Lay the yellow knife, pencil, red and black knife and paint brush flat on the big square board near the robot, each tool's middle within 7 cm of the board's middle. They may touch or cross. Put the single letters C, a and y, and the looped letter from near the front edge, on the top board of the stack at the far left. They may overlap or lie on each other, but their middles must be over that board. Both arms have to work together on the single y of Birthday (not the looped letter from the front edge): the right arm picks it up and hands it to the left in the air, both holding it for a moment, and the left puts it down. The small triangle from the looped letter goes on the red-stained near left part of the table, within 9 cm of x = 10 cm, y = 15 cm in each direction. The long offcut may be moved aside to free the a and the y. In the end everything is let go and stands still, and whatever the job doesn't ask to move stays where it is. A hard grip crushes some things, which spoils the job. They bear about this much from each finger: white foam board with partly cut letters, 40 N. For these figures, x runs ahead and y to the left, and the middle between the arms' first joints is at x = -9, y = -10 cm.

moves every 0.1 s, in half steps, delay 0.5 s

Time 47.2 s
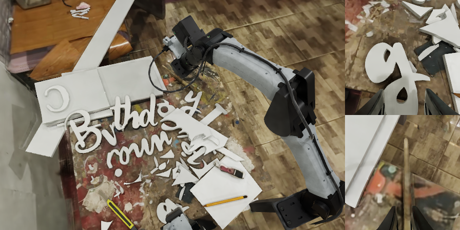C565 R502658370466588533570500572015 L503657244475578557583487554039

R510572507493500495500 L507544493
R506568502495500497500 L501540496
R504562498 L495540497
R502554494 L494536498
R502552494 L493534500
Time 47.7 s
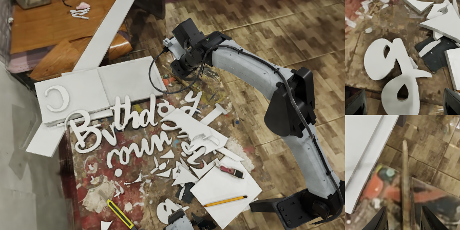C565 R502661371466587534570499571032 L505660243475578557584488553074

R502542494 L493522500
R502532494 L493512500
R502522494 L496506499
R501518496 L496506499
R501518496 L496506499
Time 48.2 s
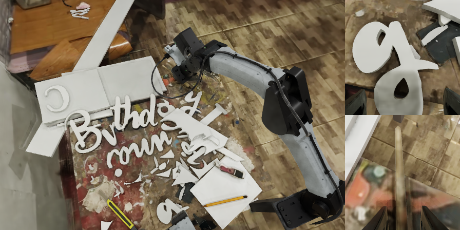C565 R503670372466588534571499571032 L506668242475578558584488553074

R501518496 L496506499
R501518496 L496506499
R501518496 L496506499
R501518496 L497504500
R501518496
R501518496
R501518496
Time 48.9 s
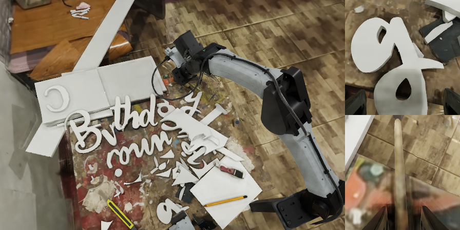C565 R503672372467588534571500571032 L506669242474578558584488553074

R501518496
R502518494
R501518496
R503518495
R503518495
R503518495
R503518495
R503518495
R503518495
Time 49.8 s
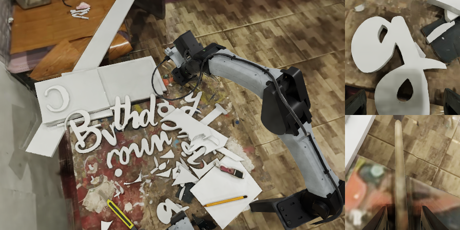C565 R503672372466588534571500571032 L505670242474578558584488553074

R503518495
R503518495
R503516495
R503516495
R503516495498498496495 L500500500500500500495
R502516494498498496495 L500500500500500500495
R503516495498500496492 L498500499500500500492
R505516496498500496492 L500500500500500500492
R505516496499500494492 L500500500500500500492
R507516497499500494492 L500498500500500500492
R507516497499500494492 L500498500500500500492
R508516496499500494493 L500498500500500500492
R508516496497500493495 L500498500500500500492
R508516496497500493495 L500498500500500500492
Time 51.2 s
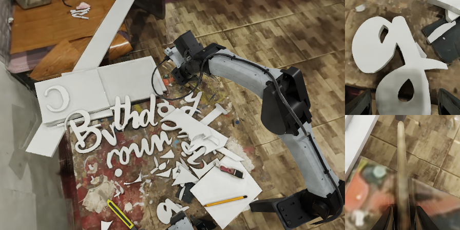C565 R502672372465588533570501571021 L505670242474578558584488553063

R508516496497500493495 L500498500500500500492
R508516496499500494495 L500498500500500500492
R508516496499500494506 L500498500500500500495
R508516496497500493500 L500498500500500500495
R508516496497500493500 L502498501500500500506
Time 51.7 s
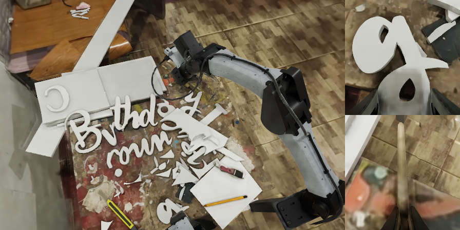C565 R502672372464587533570501571010 L505670242474578558584488553049

R508516496497500493500
R503470502506500499500 L506488502502500494500
R499426509511500505500 L513476502502500487500
R490382517517500510500 L534446507505502479500
R483338527524500515500 L554418511506502470500
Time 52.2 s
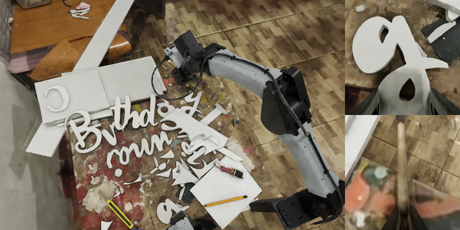C565 R502672372464587533570501571010 L505670242474578558584488553048

R488298521524500515500 L543382516506502477500
R490266517526500516500 L526354518505500482500
R520292465519498511500 L468380549501504496500
R542324420514496508500 L423418581498508506500
R558370379509492504500 L397454608495514514500
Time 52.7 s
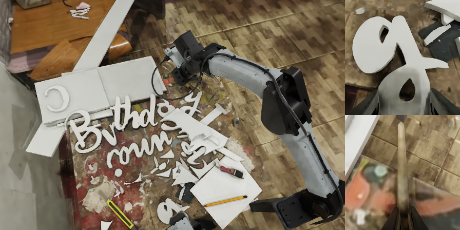C565 R502672371465588532570502571010 L506667242477578558583485553048

R555406370513488506500 L398478614495522518500
R548438360513486506500 L403490613492528519500
R546452351511484505500 L407494608488532521500
R545448356511484505500 L414496615486534520500
R546444361513486506500 L423496622483536517500
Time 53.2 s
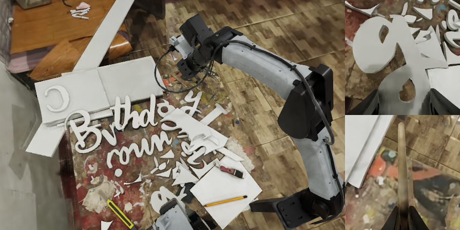C565 R509652364466589531570502571010 L500646252479578559580480556048

R546446366513488509500 L426498626482536515500
R546452366515488510500 L431486635489536509500
R547458367513490509500 L430472637495536504500
R549460368510492510500 L429472638498534503500
R550462371510494510500 L428472640499532502500
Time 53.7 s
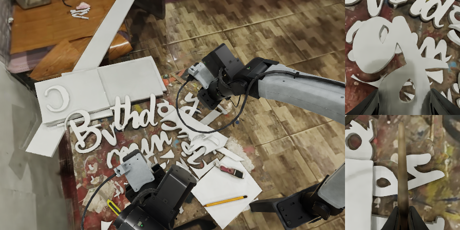C565 R522651333465590527564502577010 L477644278475577559583486554048

R553468369507494510500 L428472640500532503500
R555472370507496510500 L425470641502530501500
R556474373506498512500 L421470640502528501500
R547500389506500512500 L419472639502526501500
R541528404505504513500 L418472638502526501500
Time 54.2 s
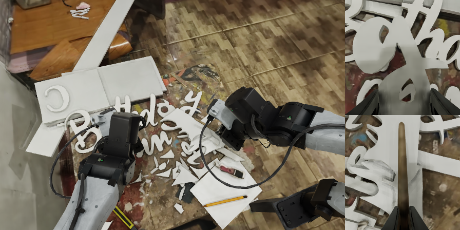C565 R534650303462589524555501584010 L457646302475581553588496547048

R528564446504510505500 L419482636504524501500
R513578485503516502500 L419490636506524502500
R501558508505516503500 L445534591503520500500
R503542507506510502500 L473574549500516497500
R495522507505504506500 L495572521501512496500
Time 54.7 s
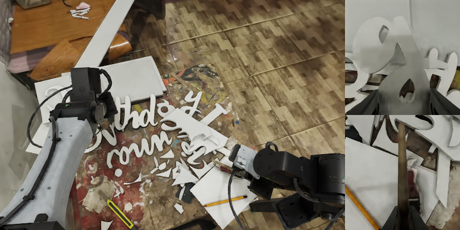C565 R546652273459589519544501590010 L439645328479584550592500538048

R491514506506504509500 L502556514501510496500
R492502504504502508500 L502548504499508494500
R495494504505502506500 L502548504501506496500
R498492503504502505500 L500538503501506496500
R498492503504502505500 L500528500499506494500
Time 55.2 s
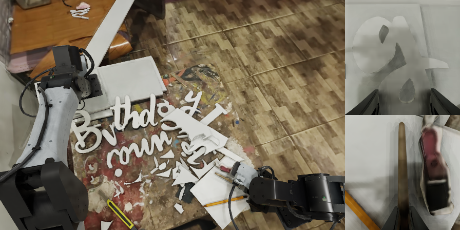C565 R550669268462590521548499588010 L425653346481585550595503531048

R498492503504502505500 L500518503499506494500
R498492503504502505500 L499514504501504496500
R498492503504502505500 L499512504501504496500
R498492503504502505500 L499512504501504496500
R498492503504502505500 L499512504501504496500
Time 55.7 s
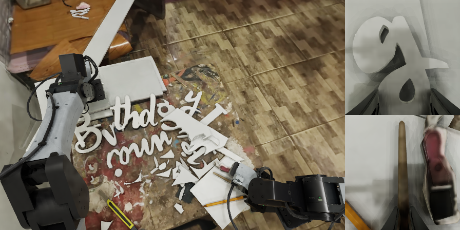C565 R549670268460589522548500588010 L426660347482584550595503530048

R498492503504502505500 L499512504501504496500
R498492503504502505500 L499512504501504496500
R498492503504502505500 L498510503
R498492503504502505500 L498504503
R498492503504502505500
R498492503504502505500
R498492503504502505500
R498492503504502505500
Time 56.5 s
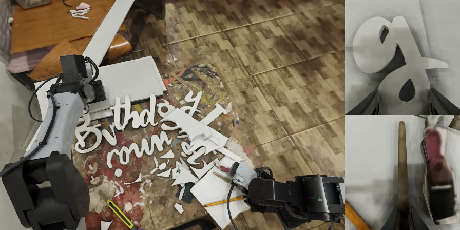C565 R549670268460589522548500588010 L426661347484585550596502529048

R498492503504502505500
R498492503504502505500
R498492503504502505500
R498492503
R498492503
R498492503
R498492503504502505514 L499500502500500500514
R498492503504502505508 L499500502500500500511
R497492500 L499498502500500500506
R497492498 L499496502
R498494499 L499494502
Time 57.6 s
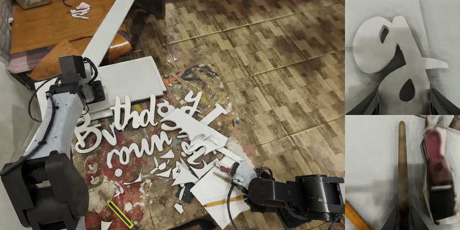C565 R549670268460589522548500588010 L426662347485585551596501528048

R498494499 L500494503
R498494499 L499494502
R493482500501500508500 L499450504510500503500
R488472499502500514500 L499406509519500504500
R466426500503500524500 L496358519527500504500
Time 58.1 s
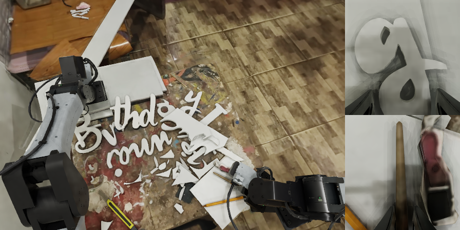C565 R549670269460589523549500587019 L426662347485585550596501528060

R442382503503500534500 L495312528534500507500
R445346515504500530500 L506328487522498503500
R458326524505500521500 L517362441509496501500
R475378549499520504500 L531408390501486498500
R474428572493540495500 L542452361500476497500
R463464601487558494500 L546474351500470497500
R451474622486570500500 L549476354501470498500
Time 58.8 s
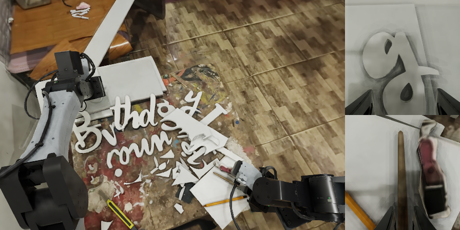C565 R548663269456587523549502587019 L426654349484583554596500528060

R437464637487578508500 L550472357506470499500
R430458644491582513500 L544472357507468500500
R431458647491584513500 L543476356507466500500
R438462647490584510500 L540480357507466500500
R440464651493586510500 L540484357507466500500
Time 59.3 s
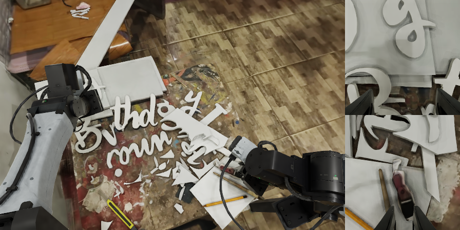C565 R545651281469591527567500574019 L431646325481585549593499536060

R440464654496588509500 L538488353504466501500
R443464653497590508500 L536490352504464501500
R444466656497592508500 L533492352506464502500
R451472639500590507500 L531496355509458501500
R460478619501590508500 L530500360510454500500
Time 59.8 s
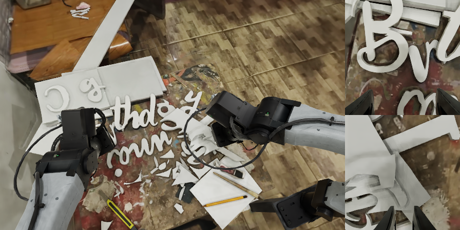C565 R533650308489595528596503529019 L441646295475586545586499551060

R463502604506564509500 L524524390512462501500
R459526606512540511500 L518548419514470500500
R479544575509520504500 L505560452508478503500
R498550545504510498500 L497558473503482507500
R505520523504506498500 L494532491503488507500
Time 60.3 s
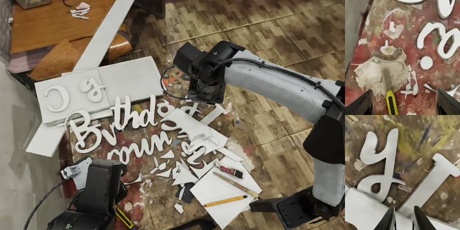C565 R523650335507598519597498475019 L451647263469588536577501563060

R501494523508504503500 L491514491503492507500
R502484521508504503500 L491500496507494505500
R503484520506504502500 L492498497507496505500
R505484518506504502500 L493498495505498506500
R503482520508504503500 L492496497505498506500
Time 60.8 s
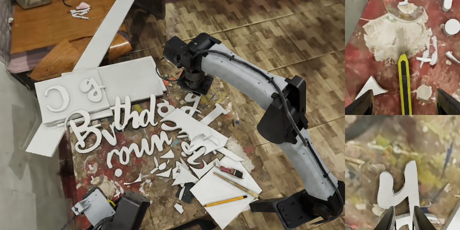C565 R518661347511598515589497455019 L456657250465588532569501572060

R503482520508504503500 L493496495504498505500
R505482518506504502500 L493496495504500505500
R506482516506504502500 L492496497504500505500
R505482518506504502500 L493496495504500505500
R505482518506504502500 L493496495504500505500
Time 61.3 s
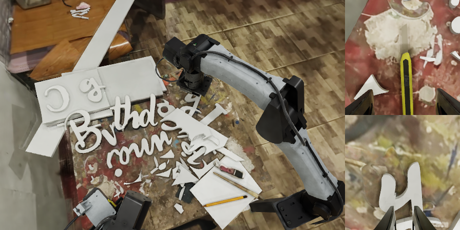C565 R518662348511598515589497455019 L456659250464588531567501574060

R505482518506504502500 L493496495504500505500
R503482520508504503500 L493496495504500505500
R502482518508502503500 L493496495504500505500
R505482518506502502500 L493496495504500505500
R506482516506504502500 L493496495504500505500
R505482518506504502500 L493496495504500505500
R505482518506502502500 L493496495504500505500
R505482518506502502500 L495498497
R505482518506502502500 L497498498
R505482518506502502500 L498500499
R505482518506502502500
R505482518506502502500
R503482517506502502500
R503482517506502502500
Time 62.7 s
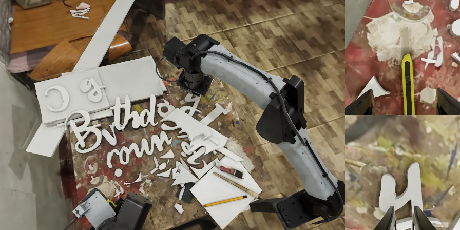C565 R518662348511598515589497455019 L455658249463587533568501574060

R500482517508502503500
R501484516508502503500
R502484514506502502500
R507500517504502501540 L503518500500496500495
R512516525506500499540 L509536501500494500495
R514530525506500499532 L509544501500494500492
R519538518502500497513 L507544500500494500492
